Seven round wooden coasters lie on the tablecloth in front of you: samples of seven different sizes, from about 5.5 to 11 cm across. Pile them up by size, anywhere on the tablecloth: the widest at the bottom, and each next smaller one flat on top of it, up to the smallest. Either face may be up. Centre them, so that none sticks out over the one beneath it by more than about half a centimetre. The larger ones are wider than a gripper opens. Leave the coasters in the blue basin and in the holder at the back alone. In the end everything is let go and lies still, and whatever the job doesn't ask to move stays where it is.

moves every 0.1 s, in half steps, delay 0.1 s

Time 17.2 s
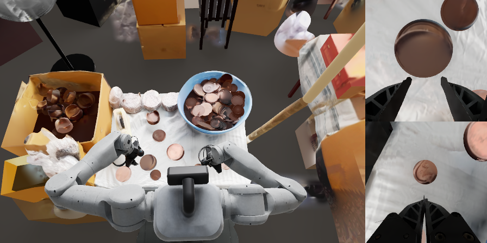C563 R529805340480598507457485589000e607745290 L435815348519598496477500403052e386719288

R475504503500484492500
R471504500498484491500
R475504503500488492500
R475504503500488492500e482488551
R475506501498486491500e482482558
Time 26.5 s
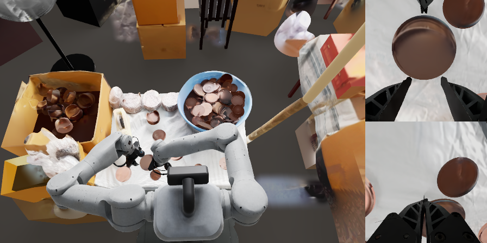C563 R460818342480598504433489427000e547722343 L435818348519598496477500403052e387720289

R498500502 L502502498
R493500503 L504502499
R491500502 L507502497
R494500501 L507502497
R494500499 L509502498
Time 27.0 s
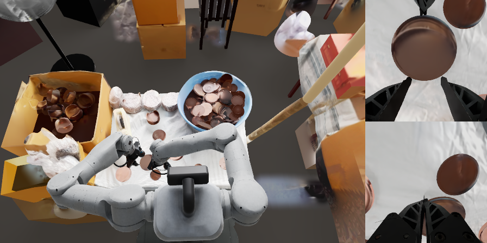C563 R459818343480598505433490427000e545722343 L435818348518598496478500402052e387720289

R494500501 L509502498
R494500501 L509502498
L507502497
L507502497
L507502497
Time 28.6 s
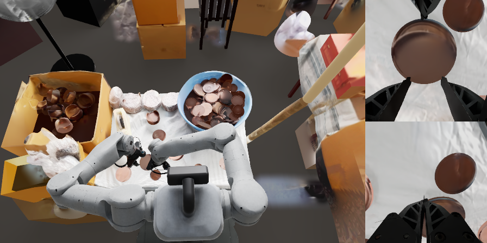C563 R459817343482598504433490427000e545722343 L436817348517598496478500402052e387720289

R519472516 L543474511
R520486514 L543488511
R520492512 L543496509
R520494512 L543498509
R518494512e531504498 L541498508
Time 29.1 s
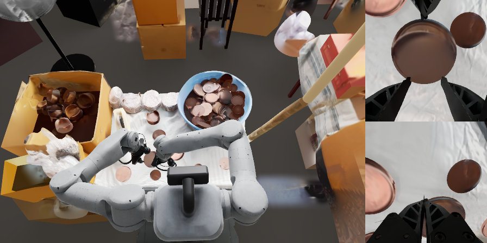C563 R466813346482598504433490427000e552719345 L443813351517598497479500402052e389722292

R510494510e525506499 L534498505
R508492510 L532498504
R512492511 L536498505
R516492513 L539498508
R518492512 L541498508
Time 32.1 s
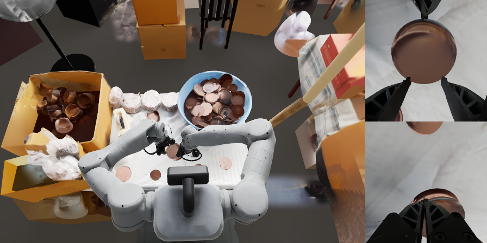C563 R497814358482598504433490427000e577711342 L474814364518598496479500402052e406733314

R493498505 L515500499
R493500503 L517502497
R493502503 L515504497
R493504503 L515504497
R491502502 L515504497
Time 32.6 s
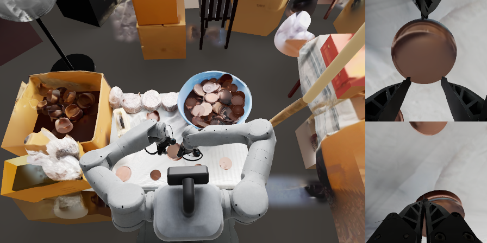C563 R498815359482598504433491427000e578711342 L475815364517598496479500402052e406732315

R491502502e493490503 L513504496
R489502502e493490505 L511506496
R489502502 L511506496
R490500500 L511504494
R489498502 L511500494
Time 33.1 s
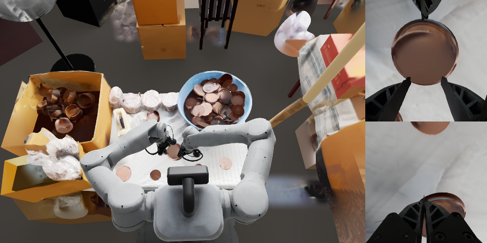C563 R498816359482598504433491427000e577710342 L476817365518598497479500402052e407733315

R489496502 L511498494
R490496500 L511498494
R490496500 L511498494
R489496502 L511498494
R489496502 L511498494
R489496502 L511498494
R490496500 L511498494
R488496500 L509498494
R486496499 L508498491
R493496496 L501498494
R499496496 L495498495
R503494496 L495496497
R504492499 L492492498
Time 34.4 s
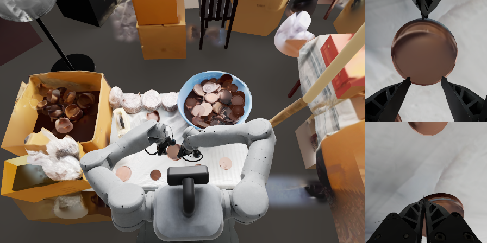C563 R498816358481598504433490427000e578710342 L475817364518598496477500403052e406733315

R504484499 L492484500
R504478499 L494478501
R502472500 L497480504
R500468502 L498484502
R500468502 L498488502
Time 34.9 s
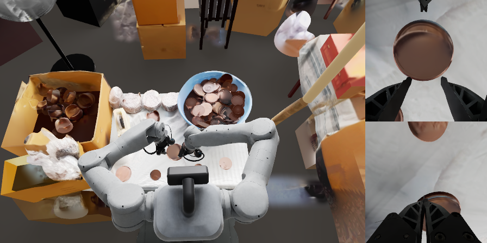C563 R500812358480598504433490427000e580708341 L474814364518598496477500403052e405731315

R500470500 L498488502
R498482500 L498492500
R498482502 L500494500
R500480500
R500476502
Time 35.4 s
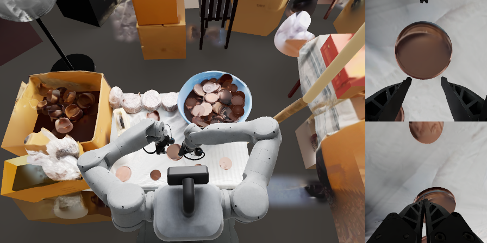C563 R500806358480598504433490427000e581704341 L474812364518598496477500403052e405731315

R500478500e500474500 Le497488505
R500480502e500474500 Le497486505
R500484502 L495498503
R498488498
R500488498
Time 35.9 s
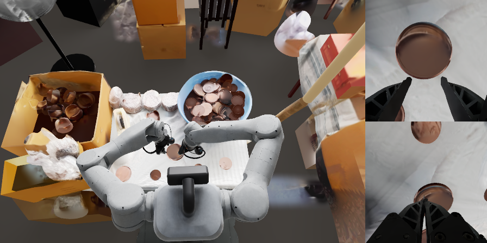C563 R500802358480598504433490427000e582700341 L474812364519598496477500403052e404729315

R500488500
R500488502
R498488500
R500490500e498480500
R498490500e496478501
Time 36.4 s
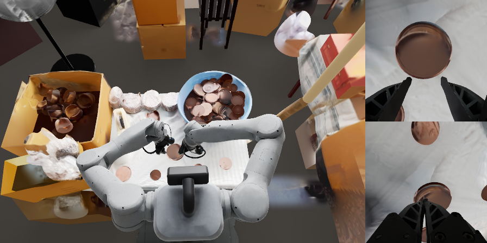C563 R500800358480598504433490427000e582698341 L474812364519598496478500403052e404729315

R500490500
R498490500
R498490500
R500490500
R500490500
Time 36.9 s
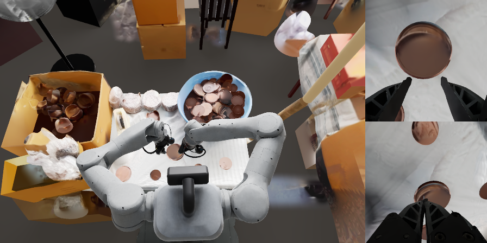C563 R500797358480598504433490427000e582695341 L474812364519598496478500403052e404729315

R498490500
R498490500
R500492500e498482500
R500494500e496484499
hold
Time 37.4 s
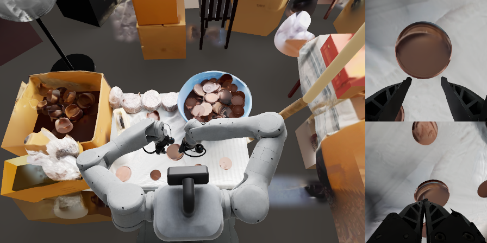C563 R500796358480598504433490427000e582694340 L474812364519598496478500403052e404729315

hold
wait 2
R497500495499500504500e507506497
R498500491495504507500e520518494
R498500487489510512500e536536485
R499498484486514518500e552550476
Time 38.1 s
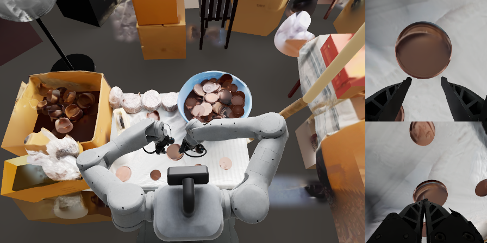C563 R500795357477597503432486428000e585695339 L474812364519598496478500403052e404729315

R508500481484520521500e565562462
R524500484484526521500e576568446
R545502491484530521500e582568429
R568506495484534517500e585562411
R596512499485538511500e582550394
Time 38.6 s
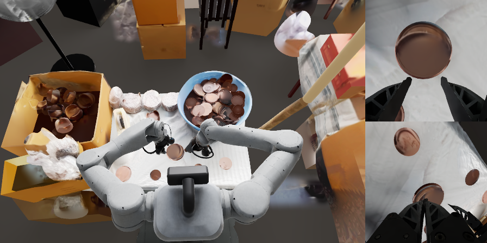C563 R507795354460591496423464448000e602709325 L474812364519598496478500403052e404729315

R623518496489538504500e578532383
R649520491491538496500e570508375
R669520479492538488500e560484373
R684516469494534480500e549462377
R686508460495528475500e534444389
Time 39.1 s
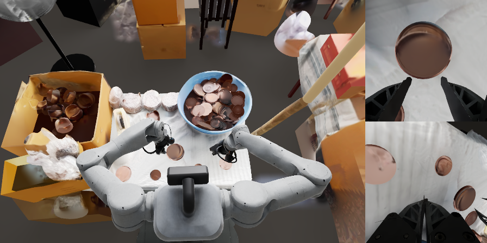C563 R543799351461592502410462480000e620712297 L474812364519598496478500403052e404729315

R680496454496522469500e523430405
R667484450494516466500e511424423
R650476453494510466500e502420439
R627472458494506468500e496422460
R599472463495502475500e491432474
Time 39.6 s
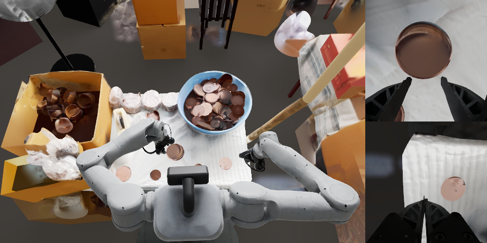C563 R585796340488599503401488496000e624696275 L474812364519598496478500403052e404729315

R571476473496500481500e491450482
R542484484496500487500e493470493
R515494495499500494500e498488498
R504498499
hold
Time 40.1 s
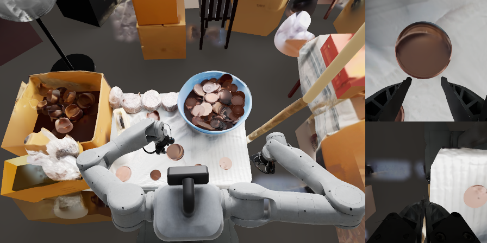C563 R597792335500600500400500497000e623686272 L474812364519598496478500403052e404729315

hold
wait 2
L485500493500504500530
L468502485502508502530
L447504477503512505519
L436504471503516505500
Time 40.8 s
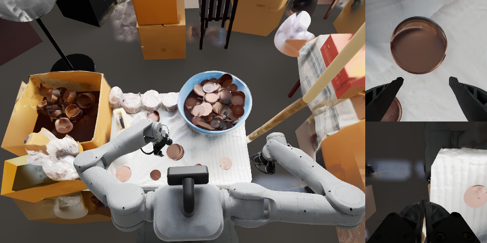C563 R597792335500600500400500497000e623686272 L470812362518598496473501404079e402727313

L428504471501516504500
L429504469501516504500
L429504469501516504500
L429504467501516504500
L429504469503516507500
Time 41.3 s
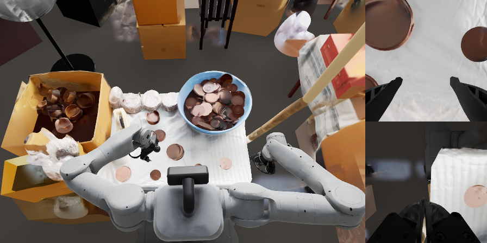C563 R597792335500600500400500497000e623686272 L454812355515599495458502409081e393722303

L429506469503516507500
L431506468503516505500
L429504467501516504500
L429504467501516504500
L431504470503516505500
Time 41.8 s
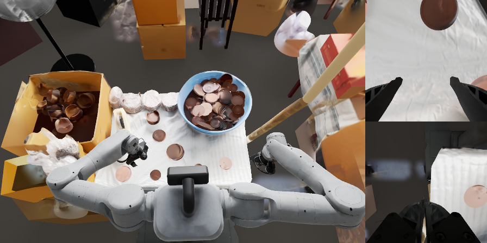C563 R597792335500600500400500497000e623686272 L437813347510599496443502418081e387715293

L433504470501516504500
L436504471501516506500
L442504474503514507500
L448504475503516505500
L452502476501516504500
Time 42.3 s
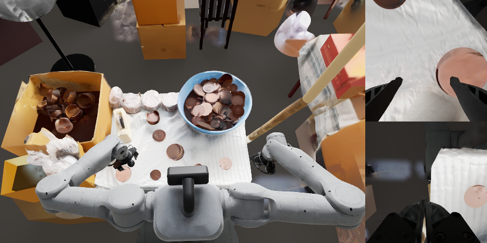C563 R597792335500600500400500497000e623686272 L422814341506600497431502428081e384710283

L457502479501514504500
L474502489502510502500
L478502489502510502500
L480502490501512504500
L480502488499510504500
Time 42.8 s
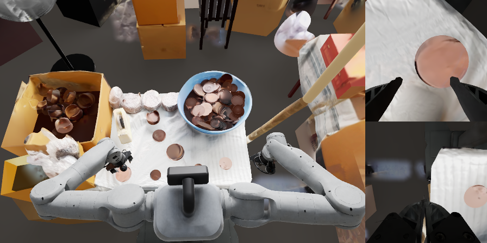C563 R597792335500600500400500497000e623686272 L414814338503600498423501436081e383706278

L485502491502510502500
L485502495502508502500
L487502493500508502500
L489502496502508502500
L487502495502506502500
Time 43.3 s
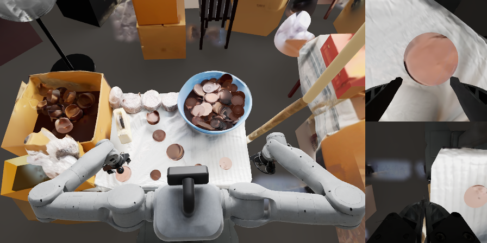C563 R597792335500600500400500497000e623686272 L411814336501600499418501443081e382705276

L489502494500506502500
L489500494500508502500
L493500496
L496502497
hold
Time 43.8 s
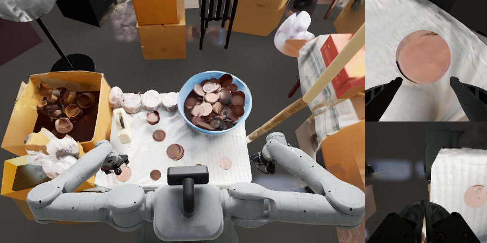C563 R597792335500600500400500497000e623686272 L408814335500600499415500447081e382704275

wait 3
L502506498
L504512499
L504518499
L502520500
L503516495
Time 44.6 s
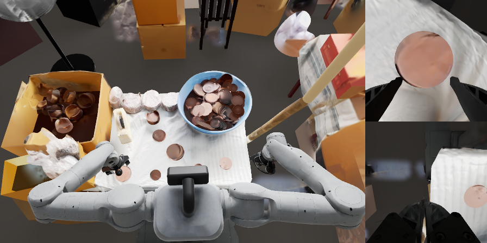C563 R597792335500600500400500497000e623686272 L409817335500600499415500448081e382705276

L506510489
L506506489
L506502491
L504502489
L505502487
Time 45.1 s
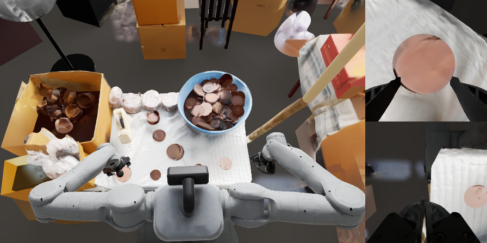C563 R597792335500600500400500497000e623686272 L410818333500600500415500448081e382706276

L505502487500500500479
L505502487500500500479
L504502491498500500480
L501502494498500500480
L501502496498498500480
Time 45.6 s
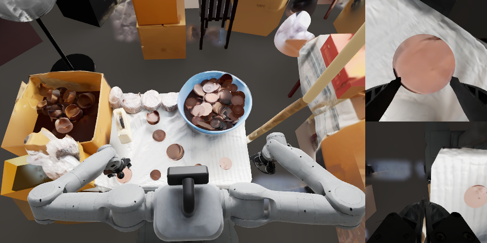C563 R597792335500600500400500497000e623686272 L411818332500600500415500448081e382705275

L501502496
hold
hold
L502488498
L504474499
L522470515
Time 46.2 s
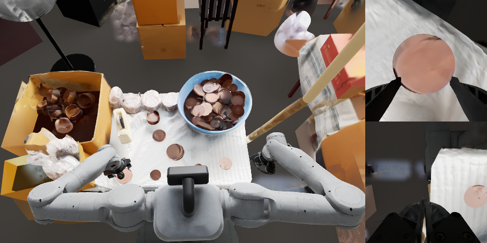C563 R597792335500600500400500497000e623686272 L412817330500600498415499447080e382705276

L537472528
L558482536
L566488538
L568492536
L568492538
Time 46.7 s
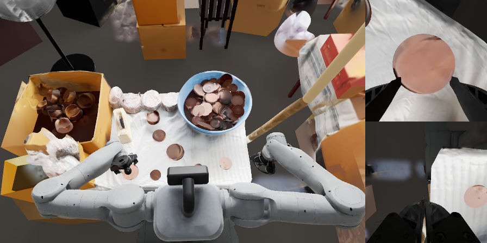C563 R597792335500600500400500497000e623686272 L422813336500600498416499446076e383708281

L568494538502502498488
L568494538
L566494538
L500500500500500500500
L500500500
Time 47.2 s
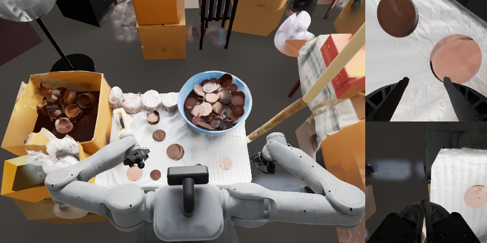C563 R597792335500600500400500497000e623686272 L437813343500600499415500447061e387715292

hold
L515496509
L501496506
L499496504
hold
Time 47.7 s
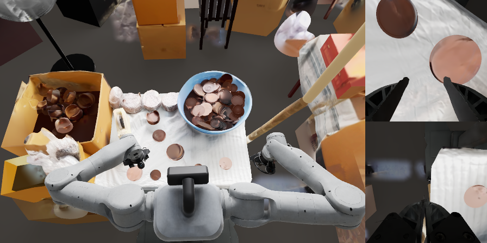C563 R597792335500600500400500497000e623686272 L437813342500600498415499447061e386715292

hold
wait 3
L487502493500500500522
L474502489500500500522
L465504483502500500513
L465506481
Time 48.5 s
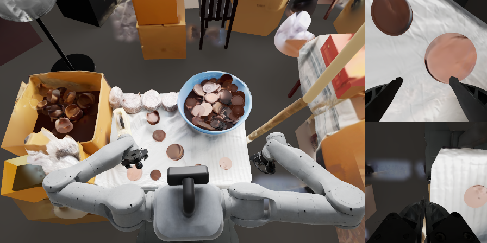C563 R597792335500600500400500497000e623686272 L434813342500600499415500447080e386714289

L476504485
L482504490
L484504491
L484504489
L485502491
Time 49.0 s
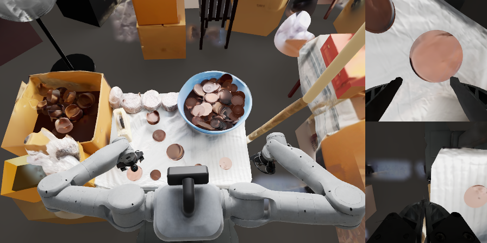C563 R597792335500600500400500497000e623686272 L428813339500600500415500447081e384711285

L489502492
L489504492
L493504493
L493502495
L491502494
